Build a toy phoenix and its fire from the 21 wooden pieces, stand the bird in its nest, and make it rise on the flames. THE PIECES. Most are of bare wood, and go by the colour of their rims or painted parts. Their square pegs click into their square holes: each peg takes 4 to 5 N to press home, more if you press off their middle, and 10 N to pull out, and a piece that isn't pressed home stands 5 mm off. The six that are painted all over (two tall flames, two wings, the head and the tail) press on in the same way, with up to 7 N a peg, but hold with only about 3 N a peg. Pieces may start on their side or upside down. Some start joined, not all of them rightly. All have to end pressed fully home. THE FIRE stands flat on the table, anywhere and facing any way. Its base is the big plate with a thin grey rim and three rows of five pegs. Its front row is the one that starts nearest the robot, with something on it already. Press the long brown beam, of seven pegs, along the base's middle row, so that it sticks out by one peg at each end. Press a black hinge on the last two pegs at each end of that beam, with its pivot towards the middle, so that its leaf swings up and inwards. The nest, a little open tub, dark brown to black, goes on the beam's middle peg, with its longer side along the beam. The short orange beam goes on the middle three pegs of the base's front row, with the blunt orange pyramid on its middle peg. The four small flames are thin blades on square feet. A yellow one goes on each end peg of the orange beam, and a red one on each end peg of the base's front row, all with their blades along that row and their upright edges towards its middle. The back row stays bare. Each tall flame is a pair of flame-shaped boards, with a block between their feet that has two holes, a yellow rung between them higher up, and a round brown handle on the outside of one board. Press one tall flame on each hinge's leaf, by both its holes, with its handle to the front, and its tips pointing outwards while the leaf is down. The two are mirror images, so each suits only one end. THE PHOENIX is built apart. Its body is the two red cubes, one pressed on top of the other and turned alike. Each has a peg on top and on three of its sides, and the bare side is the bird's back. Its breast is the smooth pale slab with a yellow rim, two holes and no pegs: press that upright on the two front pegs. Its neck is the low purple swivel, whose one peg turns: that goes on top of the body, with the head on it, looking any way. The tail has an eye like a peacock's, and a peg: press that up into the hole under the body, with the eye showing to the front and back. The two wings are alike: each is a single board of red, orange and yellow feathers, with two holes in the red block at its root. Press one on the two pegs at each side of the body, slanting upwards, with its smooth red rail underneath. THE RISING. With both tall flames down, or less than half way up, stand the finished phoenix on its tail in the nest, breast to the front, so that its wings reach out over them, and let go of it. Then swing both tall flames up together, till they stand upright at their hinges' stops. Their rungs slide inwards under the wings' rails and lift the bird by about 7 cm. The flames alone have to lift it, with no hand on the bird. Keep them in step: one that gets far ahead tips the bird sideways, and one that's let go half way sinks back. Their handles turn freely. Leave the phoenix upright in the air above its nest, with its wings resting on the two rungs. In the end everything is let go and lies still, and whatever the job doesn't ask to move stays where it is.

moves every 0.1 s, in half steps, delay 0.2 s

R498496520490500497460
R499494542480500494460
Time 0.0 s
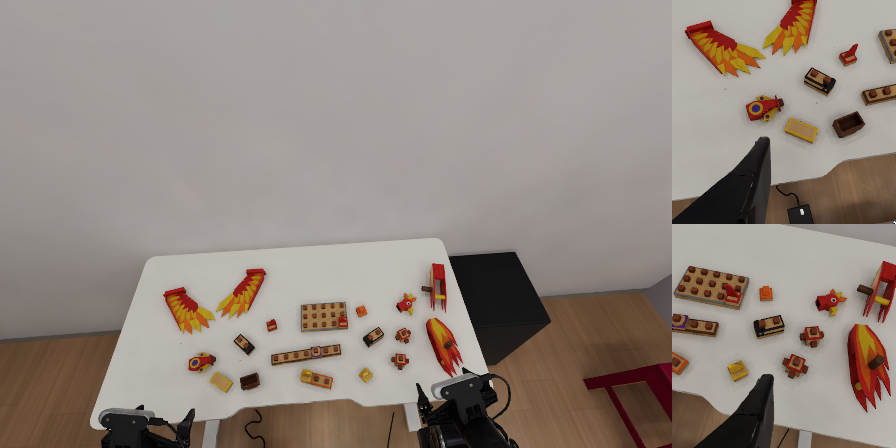C551 R555691289486565575596490527100 L410693275502567574600503494100

R497492566475500492466
R495488584477498492486
R496490576483498493500
R496500578483498493500
R497510582481498492500
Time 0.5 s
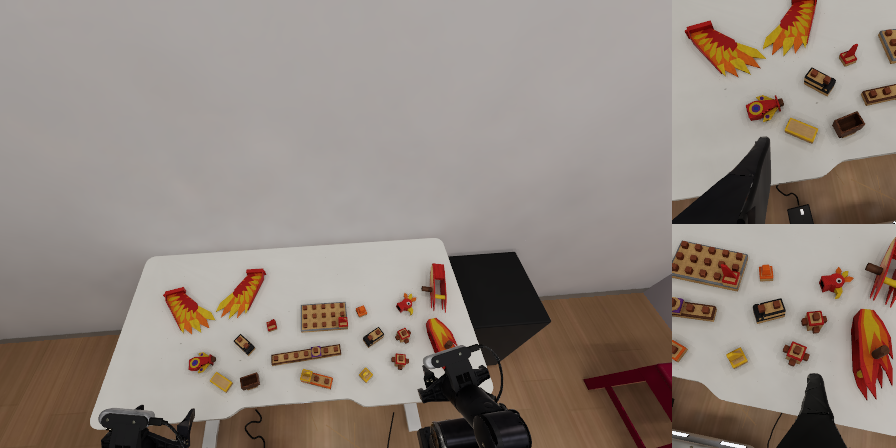C551 R554692300488579561595491530052 L410693275502567574600503494100

R497516590479498492500
R497526588481498492500
R495534586480498494500
R495540582482498495500
R497524558490496495500
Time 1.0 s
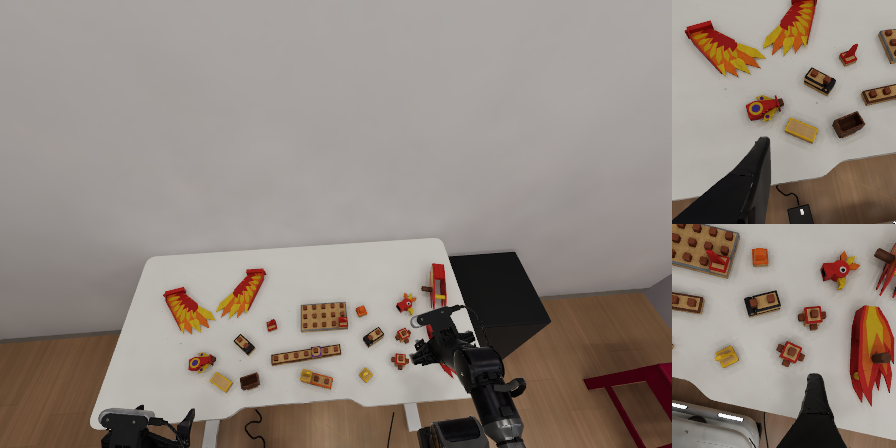C551 R553698315492589545595492532052 L410693275502567574600503494100

R500530554490496495500
R500542556486496495500
R499554566484498495500
R499564564484498495500
R501566560484498495500
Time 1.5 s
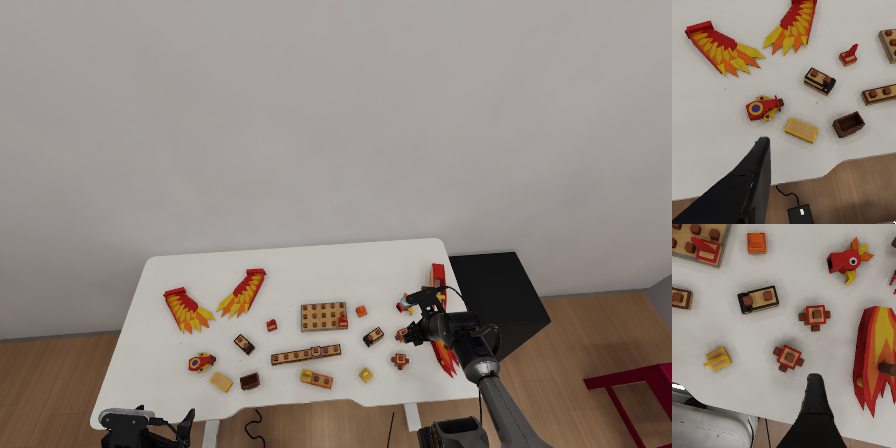C551 R552708325494595532594494535052 L410693275502567574600503494100

R502570556484496495500
R503546540492496495500
R503548534492496495500
R503558534490496495500
R503574538486496495500
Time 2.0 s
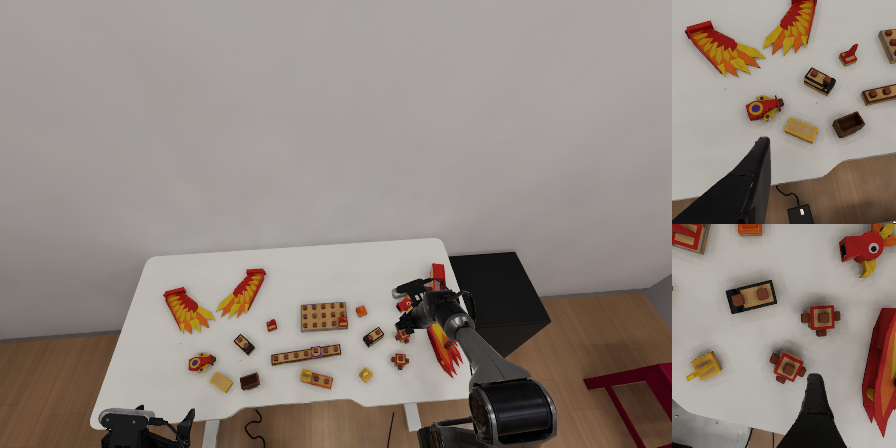C551 R552721333496598521593496536052 L410693275502567574600503494100

R504552530492496497500
R504554524492496497500
R504562522490496497500
R504576522486496497500
R504554520490498497500
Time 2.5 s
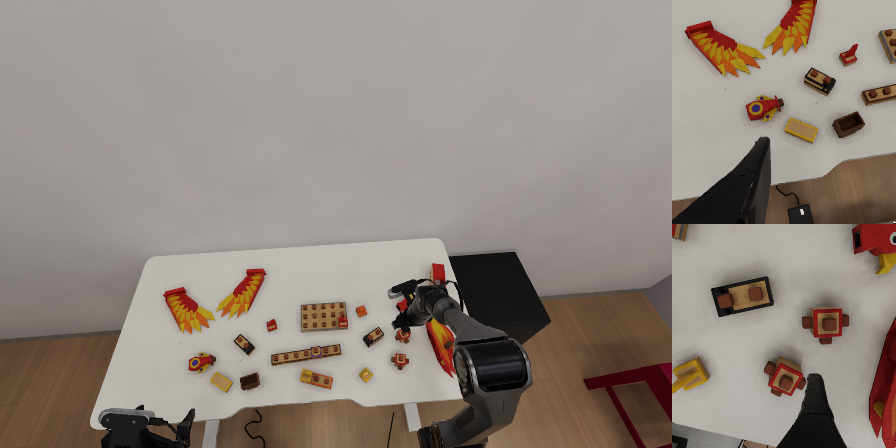C551 R552734337498599511592498538052 L410693275502567574600503494100

R505548516492498497500
R503546512492498497500
R505548510492498497500
R505542508492498497500
R503532510
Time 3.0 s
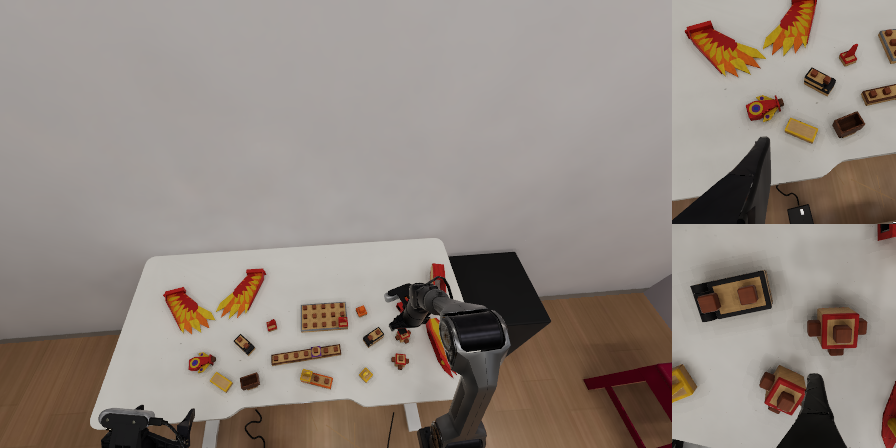C551 R552746338499600501592500539052 L410693275502567574600503494100

R503526510
R503522508
R503520508500498500500
R504518506
R504520506
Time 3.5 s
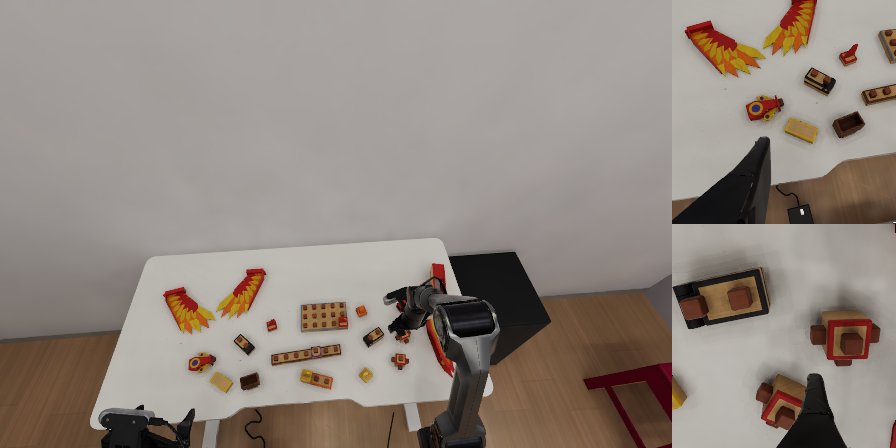C551 R552752339500600499592501539052 L410693275502567574600503494100

R503518508
R501514508
R501508508
R502504506
R502502506
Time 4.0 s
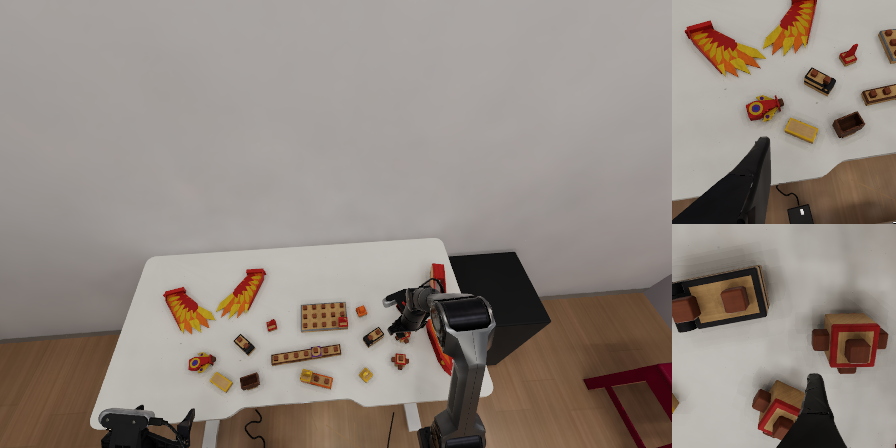C551 R552755339500600498591501540052 L410693275502567574600503494100

R502502506
R502502506
R502502504
hold
hold
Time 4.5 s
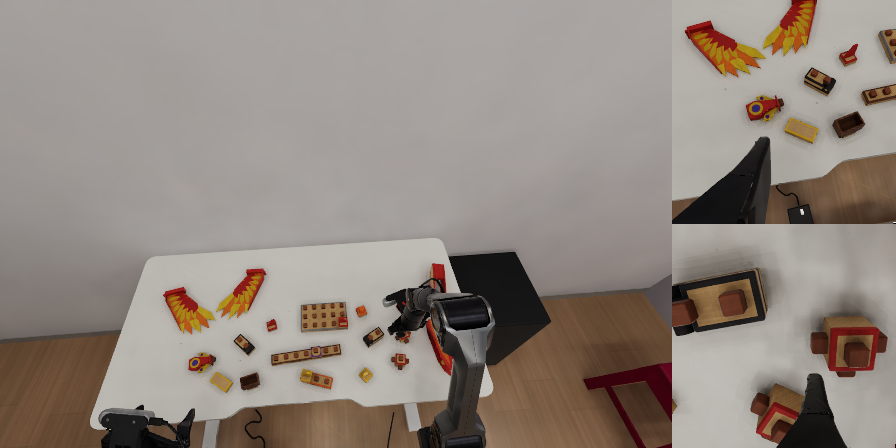C551 R553755339500600499591501541052 L410693275502567574600503494100

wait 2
R500514502
R498526506
R498530506
R498528504
R498524502
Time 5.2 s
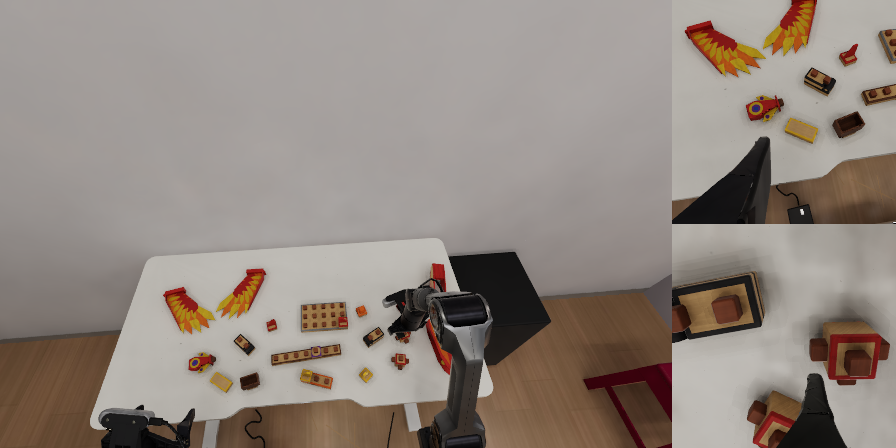C551 R553758340500600498591500541052 L410693275502567574600503494100

R498520502
R498518502
R498512500
R498512500
R498514500
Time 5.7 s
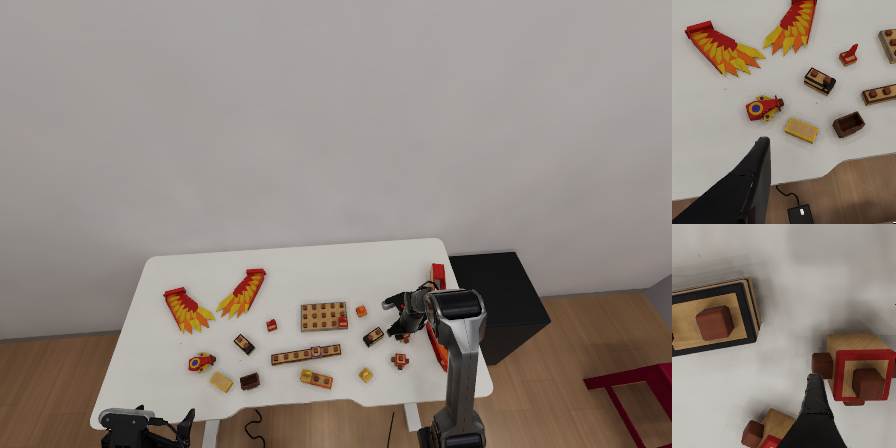C551 R553763340500600499591500541052 L410693275502567574600503494100

R498514500
R498508500
hold
hold
hold
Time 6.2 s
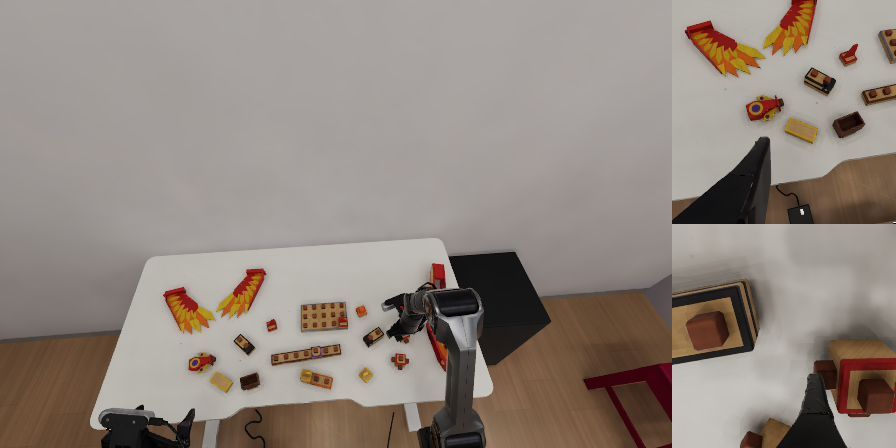C551 R553765340500600499591500541052 L410693275502567574600503494100

R498500500500500500460
R498500500500500500460
R498500500500500500463
R498500500500500500470
R498500500500500500470
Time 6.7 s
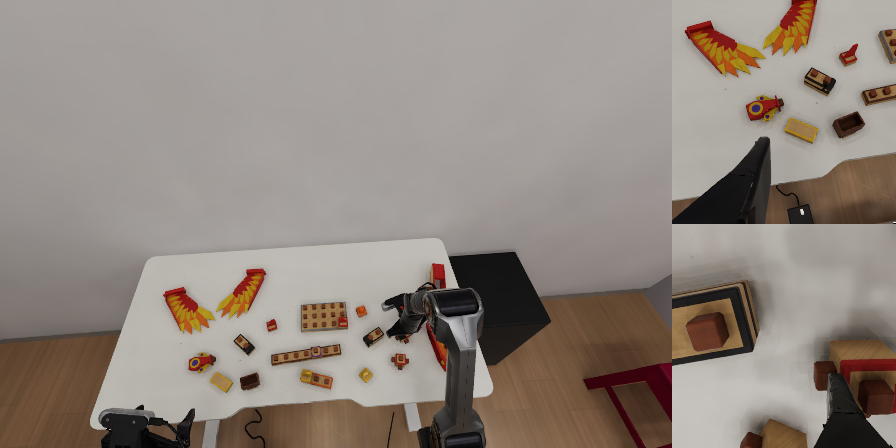C551 R553765340500600499591500540031 L410693275502567574600503494100

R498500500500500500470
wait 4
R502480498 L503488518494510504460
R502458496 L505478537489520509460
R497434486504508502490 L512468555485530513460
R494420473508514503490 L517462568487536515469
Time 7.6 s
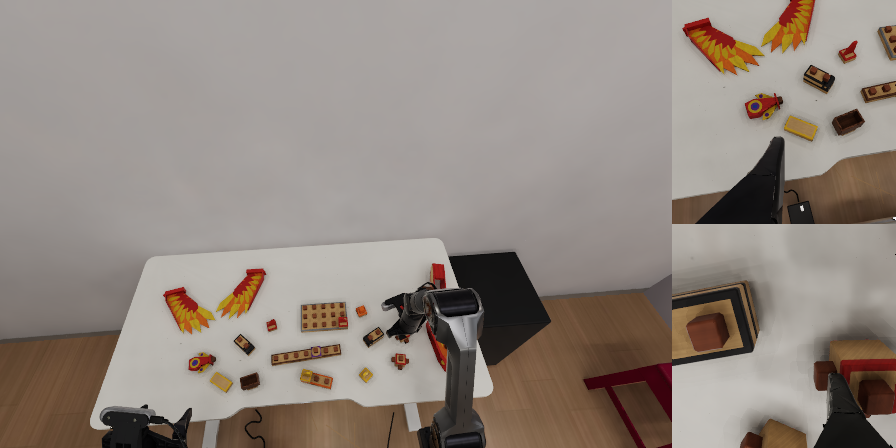C551 R553763341500600500591500541031 L411693276504571571599504490066

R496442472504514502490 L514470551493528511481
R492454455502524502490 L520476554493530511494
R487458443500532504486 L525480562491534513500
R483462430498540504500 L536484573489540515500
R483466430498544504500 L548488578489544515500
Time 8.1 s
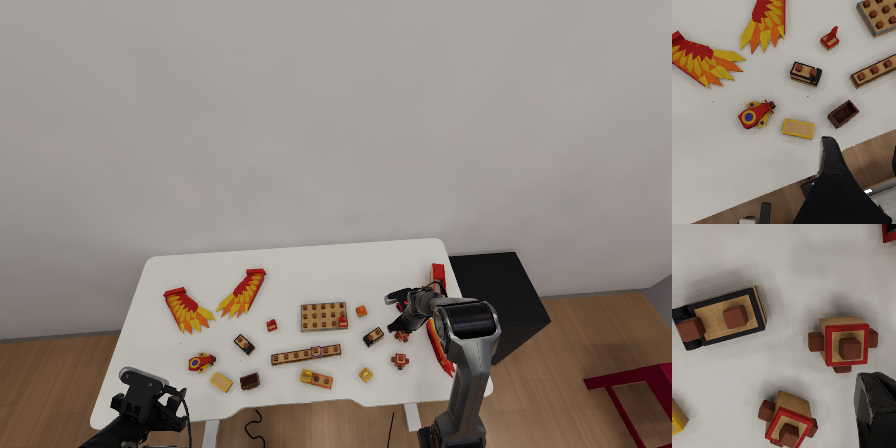C551 R551750337498600507596500528000 L413689287511579560594511468034

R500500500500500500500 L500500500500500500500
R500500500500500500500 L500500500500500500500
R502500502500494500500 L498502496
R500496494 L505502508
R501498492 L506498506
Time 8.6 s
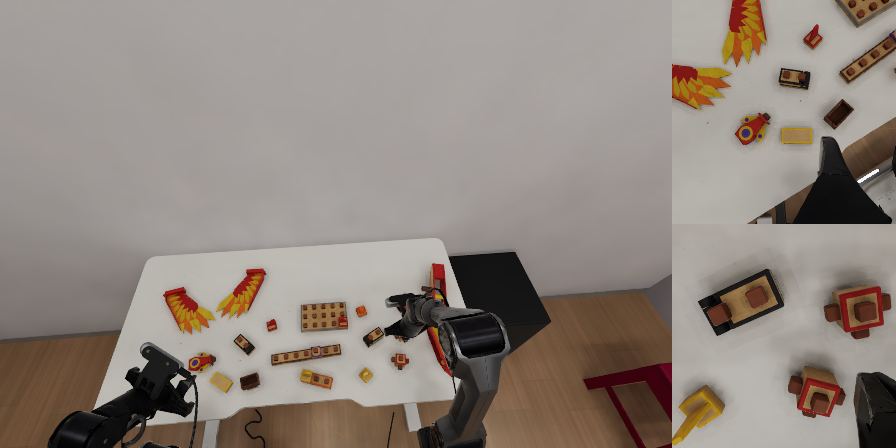C551 R549747333498600507598501518000 L417688292515582555589513455034

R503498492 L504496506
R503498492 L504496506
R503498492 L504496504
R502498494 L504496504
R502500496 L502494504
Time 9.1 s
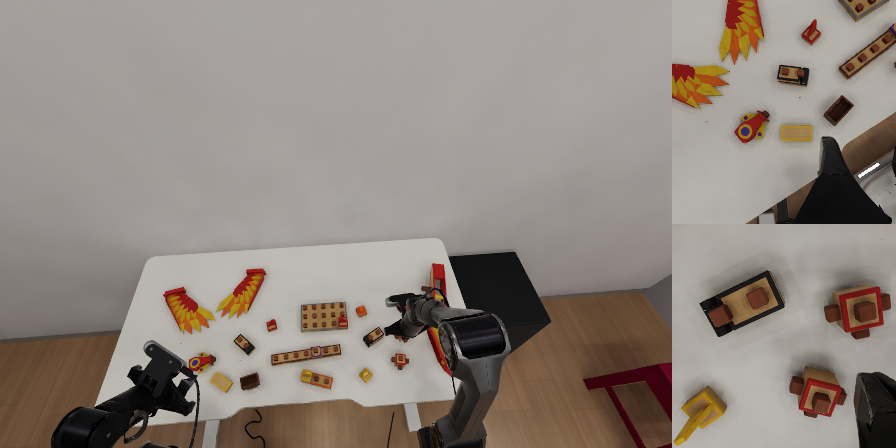C551 R549747333497600507599501517000 L417689292516583554588513454034

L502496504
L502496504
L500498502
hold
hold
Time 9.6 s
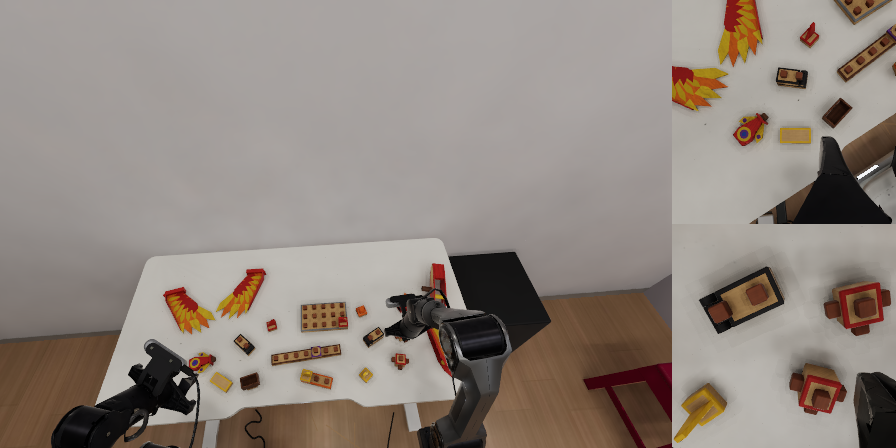C551 R549747333497600507599501517000 L417688292516583554588513454034

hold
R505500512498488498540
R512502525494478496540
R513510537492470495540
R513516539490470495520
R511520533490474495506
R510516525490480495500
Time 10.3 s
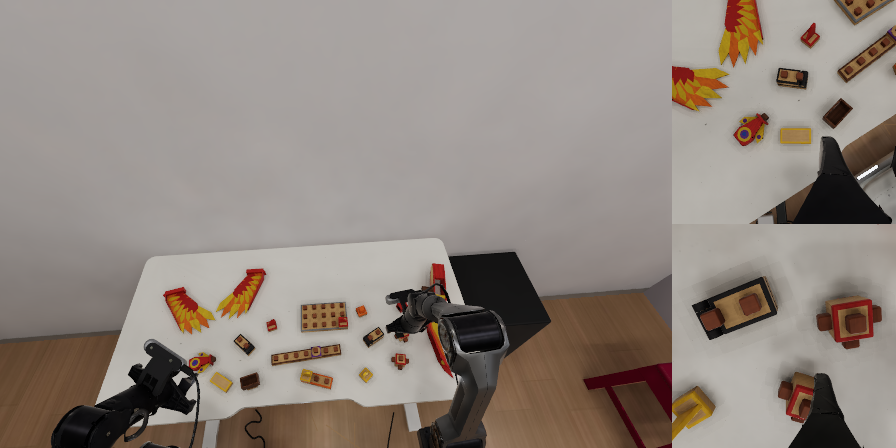C551 R551748337498600505596501527051 L417688292516583554588513455034

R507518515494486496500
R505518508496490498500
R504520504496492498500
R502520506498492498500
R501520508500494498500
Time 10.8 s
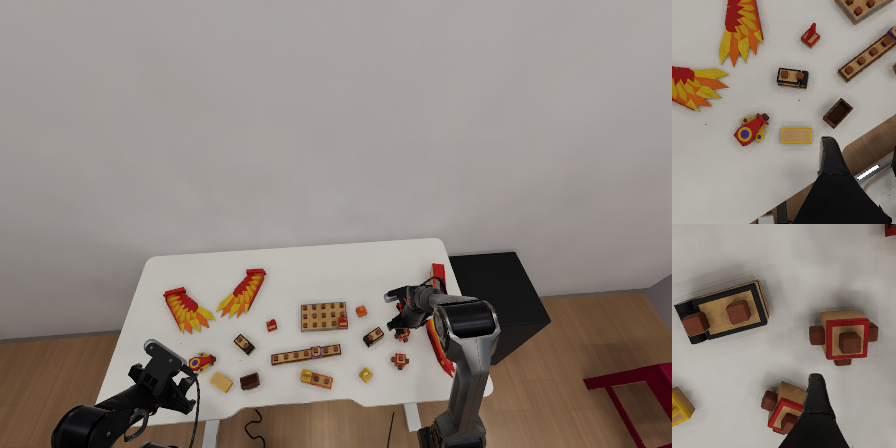C551 R552751339499600500594501533051 L417688292516582554588513454034

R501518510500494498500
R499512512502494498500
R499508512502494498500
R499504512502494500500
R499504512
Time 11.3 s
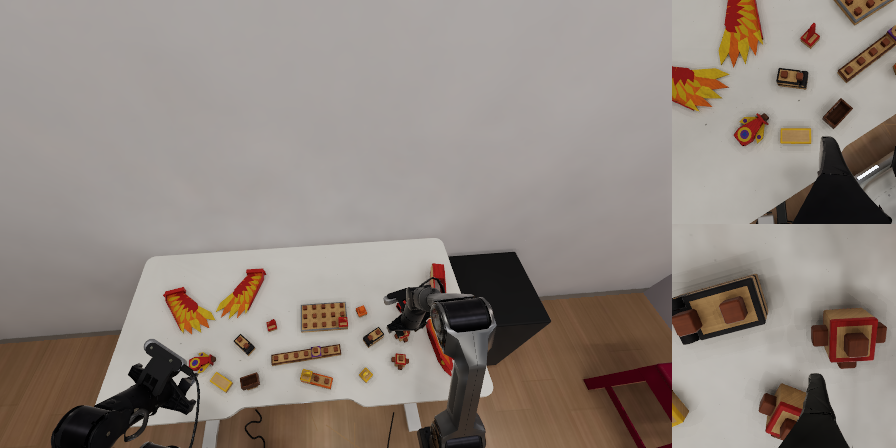C551 R552754339500600498594501533051 L417688292516582554588513454034

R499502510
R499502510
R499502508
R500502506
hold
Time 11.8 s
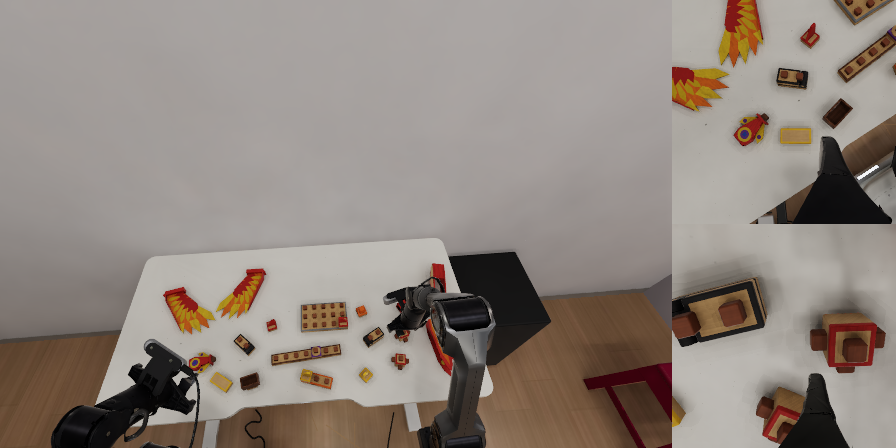C551 R552754340500600499593501535051 L417688292516582554588513454034

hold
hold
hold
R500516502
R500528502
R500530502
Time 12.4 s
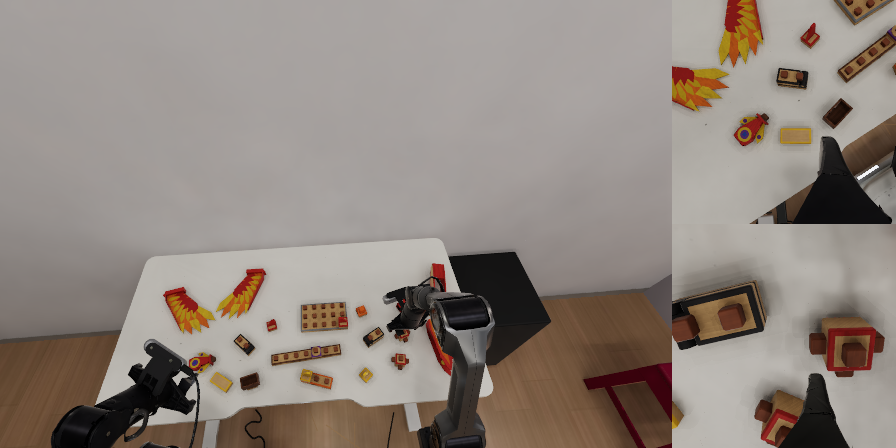C551 R552755340500600499593501536051 L417688292516582554588513454034

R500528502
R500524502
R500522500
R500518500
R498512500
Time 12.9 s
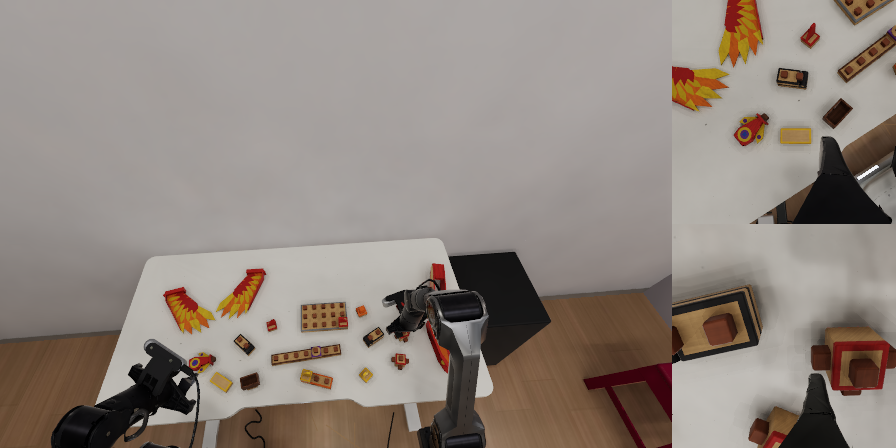C551 R552761341500600499593500537051 L417688292516582554588513454034

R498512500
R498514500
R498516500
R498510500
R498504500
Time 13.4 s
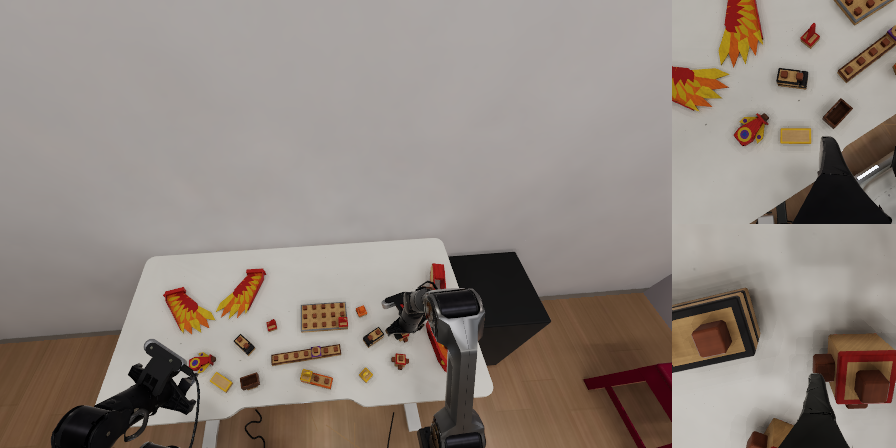C551 R552764341500600499593500537051 L417688292516582554588513454034

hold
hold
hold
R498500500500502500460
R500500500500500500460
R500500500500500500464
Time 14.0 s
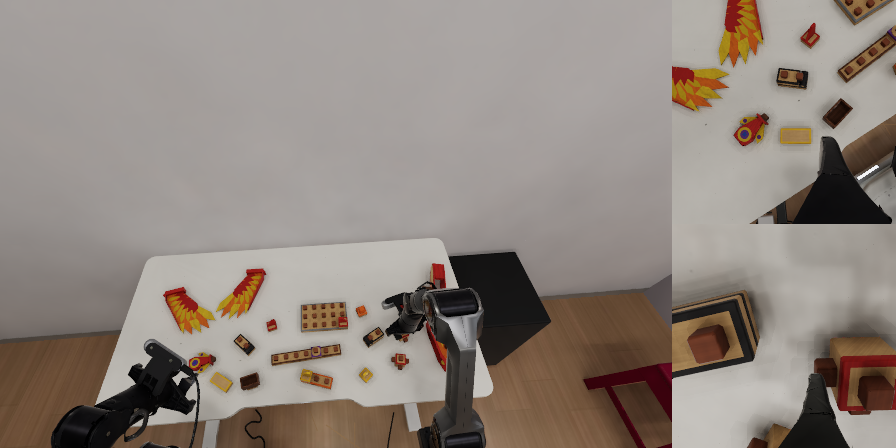C551 R552764341500600499593501536037 L417688292516582554588513454034

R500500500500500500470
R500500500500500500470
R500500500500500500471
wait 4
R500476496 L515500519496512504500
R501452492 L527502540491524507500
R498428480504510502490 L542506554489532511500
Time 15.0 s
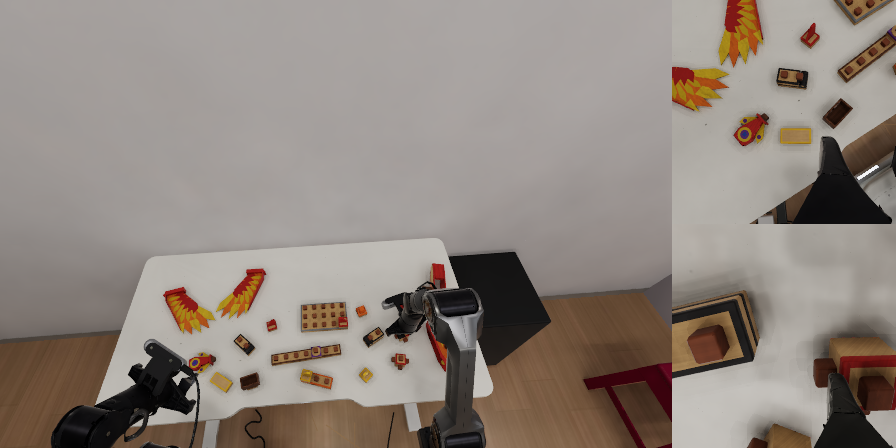C551 R552764341500600499593500536030 L417688293516583554588513454034

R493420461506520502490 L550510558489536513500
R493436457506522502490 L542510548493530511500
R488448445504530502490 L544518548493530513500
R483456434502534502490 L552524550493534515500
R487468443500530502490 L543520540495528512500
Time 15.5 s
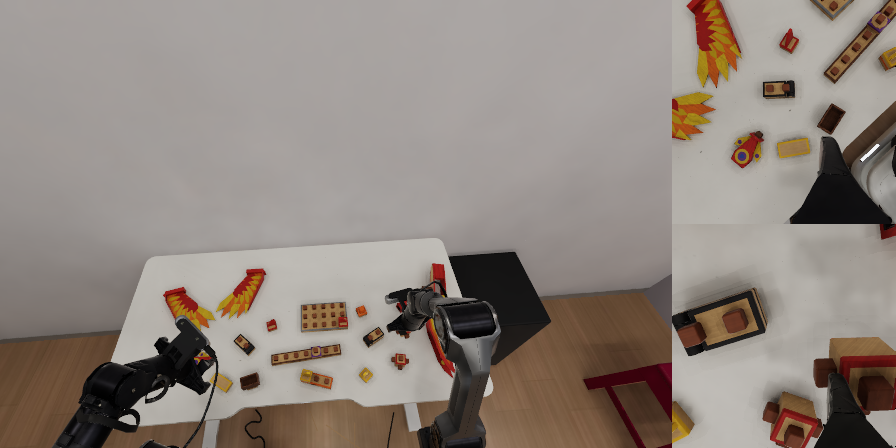C551 R551750338498600507597500525030 L426690303521588542575514435034

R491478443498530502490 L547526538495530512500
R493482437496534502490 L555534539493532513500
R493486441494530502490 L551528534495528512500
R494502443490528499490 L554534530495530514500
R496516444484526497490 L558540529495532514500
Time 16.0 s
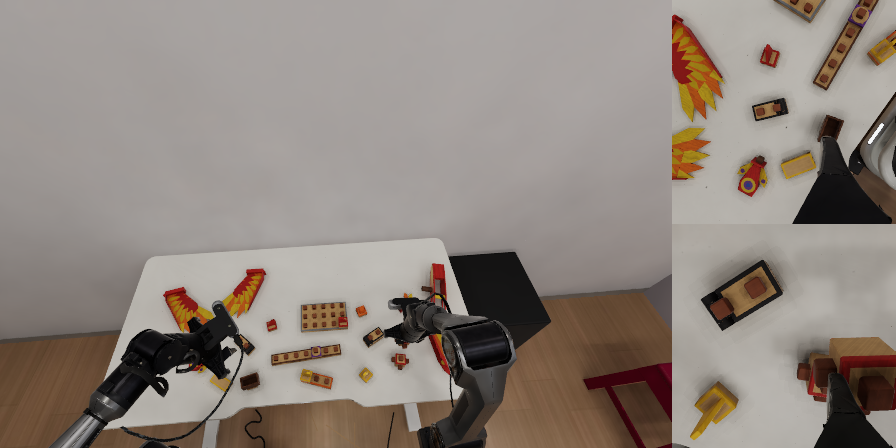C551 R548745327498600508600502501031 L437696311521593531559514420034

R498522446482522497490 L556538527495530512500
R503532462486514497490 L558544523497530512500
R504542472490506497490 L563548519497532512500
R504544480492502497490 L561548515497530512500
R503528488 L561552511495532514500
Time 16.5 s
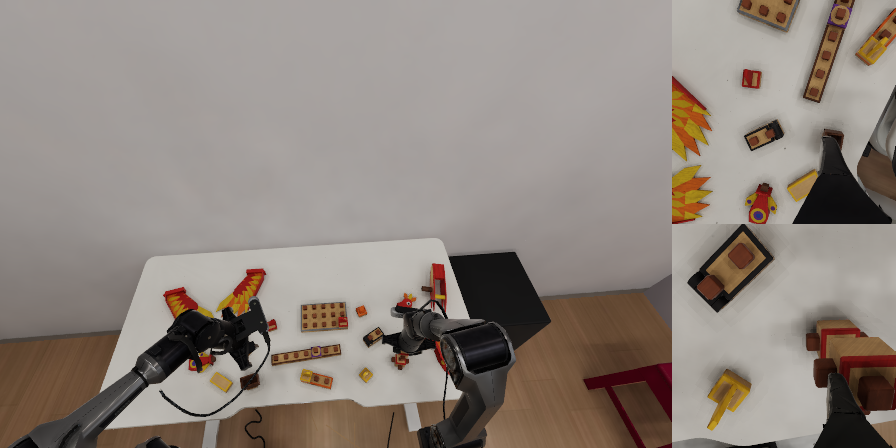C551 R548749321499600500599501487031 L448705315519595523541513410034

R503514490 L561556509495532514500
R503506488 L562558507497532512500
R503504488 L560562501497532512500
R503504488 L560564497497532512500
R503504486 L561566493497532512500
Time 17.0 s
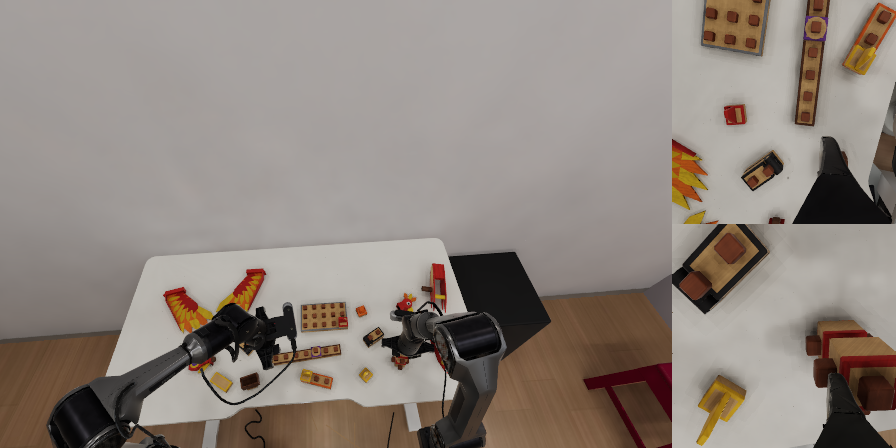C551 R548752321499600500599501487031 L461716317516598514520511403034

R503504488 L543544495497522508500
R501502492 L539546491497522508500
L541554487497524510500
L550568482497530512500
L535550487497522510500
